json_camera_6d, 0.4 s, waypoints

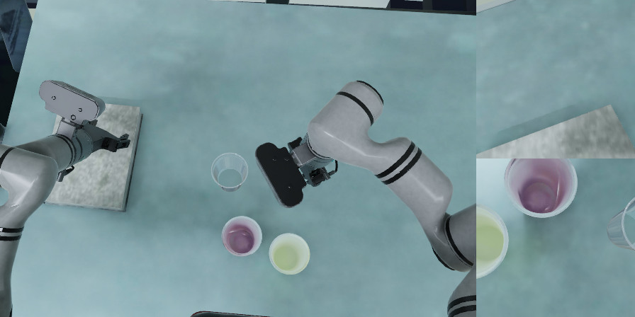R 116 17 883, -5 21 98, -49 -85 16, 26. L -259 -53 949, 12 -21 97, 91 42 -2, 64. Camera 963, 0 -31 -95
{"right": {"position": [0.116, 0.017, 0.883], "rotation": [-0.869, 0.472, -0.148, -0.493, -0.855, 0.163], "gripper": 0.026}, "left": {"position": [-0.259, -0.053, 0.949], "rotation": [0.404, -0.882, -0.243, 0.907, 0.421, -0.021], "gripper": 0.064}}

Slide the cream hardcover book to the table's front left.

{"right": {"position": [0.091, 0.012, 0.886], "rotation": [-0.822, 0.542, -0.176, -0.567, -0.811, 0.147], "gripper": 0.025}, "left": {"position": [-0.277, -0.115, 0.964], "rotation": [0.198, -0.964, -0.177, 0.978, 0.207, -0.036], "gripper": 0.064}}
